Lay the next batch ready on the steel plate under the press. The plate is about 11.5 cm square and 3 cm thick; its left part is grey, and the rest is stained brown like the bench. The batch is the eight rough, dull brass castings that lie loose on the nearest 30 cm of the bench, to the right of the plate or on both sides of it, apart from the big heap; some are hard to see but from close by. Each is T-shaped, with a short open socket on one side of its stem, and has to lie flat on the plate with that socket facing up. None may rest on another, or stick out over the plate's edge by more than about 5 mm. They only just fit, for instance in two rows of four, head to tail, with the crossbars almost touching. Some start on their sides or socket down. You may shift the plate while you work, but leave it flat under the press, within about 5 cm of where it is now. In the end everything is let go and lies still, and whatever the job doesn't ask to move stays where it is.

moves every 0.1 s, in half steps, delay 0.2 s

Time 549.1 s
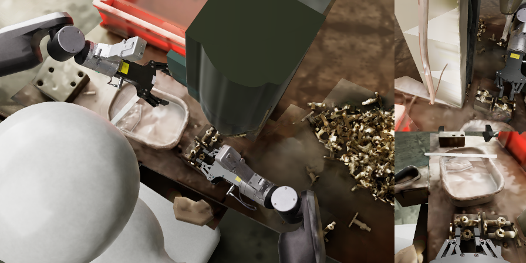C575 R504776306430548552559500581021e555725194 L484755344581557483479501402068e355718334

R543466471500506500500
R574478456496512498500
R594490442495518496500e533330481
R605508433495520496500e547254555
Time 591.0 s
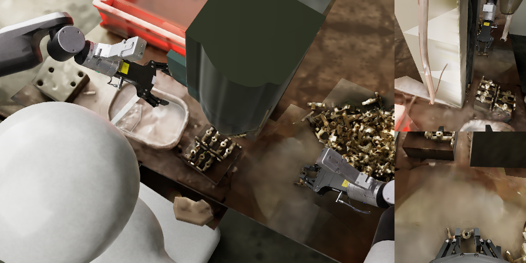C575 R569785297440572535551500586022e571687227 L484755344581557483479501402068e355718334

R497508502500500500484
R500502503500500500484
R500500503500500500491
R500500500500500500494
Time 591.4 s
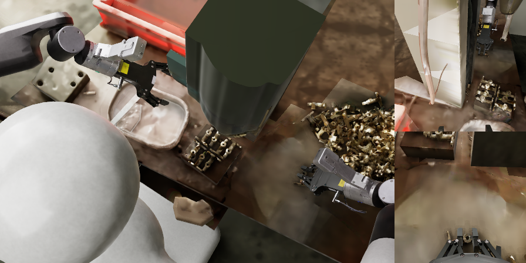C575 R569786298440572535551500586014e571688228 L484755344581557483479501402068e355718334

R500500500500500500494
R500500500500500500494
R500492500
R500482500
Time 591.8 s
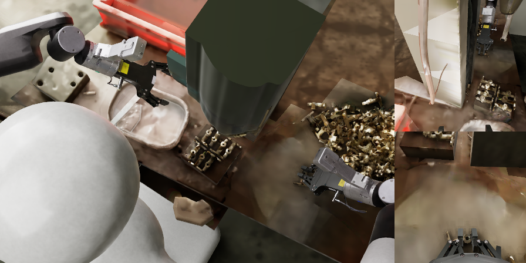C575 R569786298440572535551500586013e571687227 L484755344581557483479501402068e355718334

R475474503500504500490
R452470503501510502490
R419464505504518505490e492492407
R398462506504526505490e485506387
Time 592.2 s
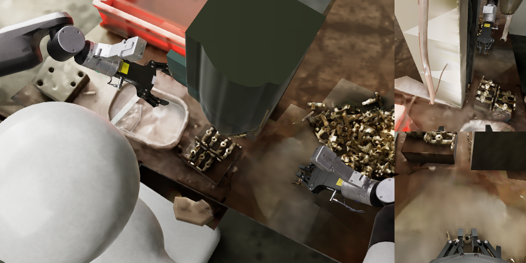C575 R565783298441572536553501585013e570686223 L484755344581557483479501402068e355718334

R381456510508528507490
R378456510509526509490
R379460507509526509490
R378464505507526510490
